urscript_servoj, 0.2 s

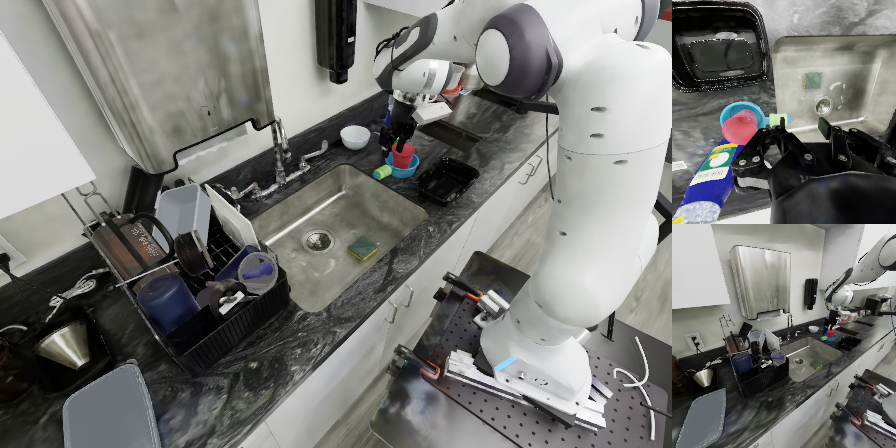R joints -11 23 -25 -111 25 127 -40, 521 -316 161, 7 16 -99, 19 97 17, 62. Camera 123 495 782, 41 -54 -73, -80 -60 0
servoj([-0.1992, 0.4067, -0.4348, -1.9321, 0.4372, 2.2227, -0.7058])
rq_move(75)

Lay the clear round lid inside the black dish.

servoj([-0.1518, 0.3122, -0.4189, -1.9950, 0.3530, 2.1538, -0.7446])
rq_move(63)
